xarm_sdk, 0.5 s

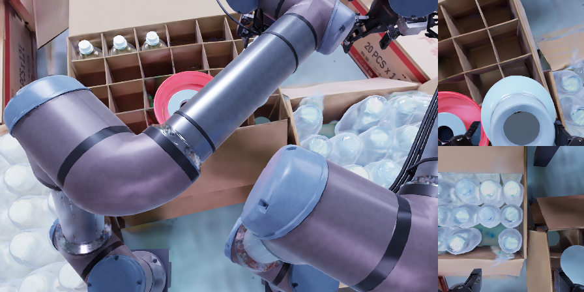R 510 -367 706, 0 0 -100, -9 100 0, 87. L 561 -140 648, 0 4 -100, -16 -99 -4, 88. Camera 36 -1 1291, 36 -2 -93, -3 -100 1
right.set_servo_cartesian([509.7, -367.5, 705.9, 179.8, -0.1, -174.6])
right.set_gripper_position(847)
left.set_servo_cartesian([560.9, -139.6, 647.6, -177.6, 0.6, -9.3])
left.set_gripper_position(850)

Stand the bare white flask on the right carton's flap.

right.set_servo_cartesian([511.4, -361.1, 706.2, 179.8, -0.1, -174.6])
right.set_gripper_position(850)
left.set_servo_cartesian([541.8, -84.2, 710.9, -177.6, 0.6, -9.3])
